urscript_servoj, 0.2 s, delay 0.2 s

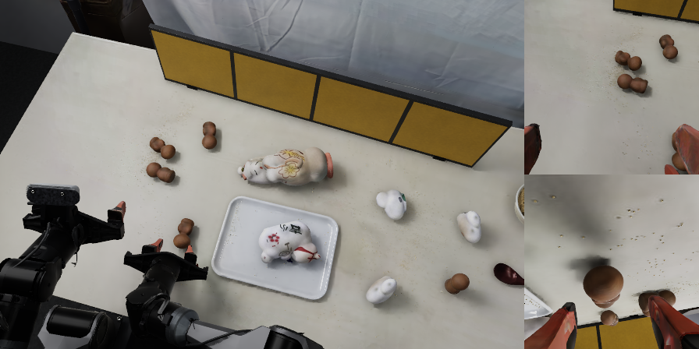R joints 84 136 -105 -50 57 -73, 199 202 58, 67 16 -73, -10 99 12, 57. L joints 5 35 -31 2 43 -3, 200 330 227, 75 14 -65, 17 -98 -2, 100. Camera -8 -48 985, 42 11 -90, 26 -97 0
servoj([1.4589, 2.3801, -1.8355, -0.8649, 0.9937, -1.2740]) # right
rq_move(109) # right
servoj([0.0892, 0.6069, -0.5348, 0.0421, 0.7541, -0.0585]) # left
rq_move(0) # left

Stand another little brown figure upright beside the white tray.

servoj([1.4126, 2.4534, -1.8419, -0.9077, 0.9396, -1.2478]) # right
rq_move(110) # right
